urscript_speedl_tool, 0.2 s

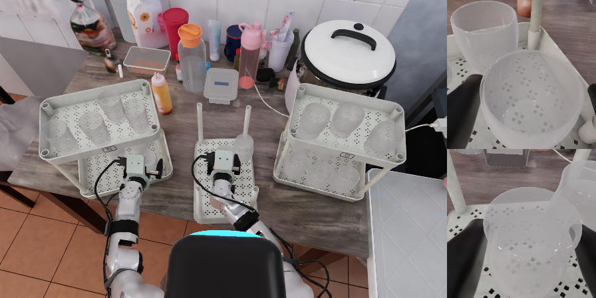R 19 802 448, 9 34 94, 100 -1 -9, 60. L -231 829 444, 8 38 92, 100 1 -8, 77. Camera 907, 2 86 51, 100 -2 0

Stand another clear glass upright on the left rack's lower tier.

speedl(in_tool([0.033, 0.002, -0.012, 0.01, 0.00, 0.01]), a=5) # right
rq_move(111) # right
speedl(in_tool([0.012, -0.002, -0.039, 0.01, 0.02, 0.00]), a=5) # left
rq_move(0) # left
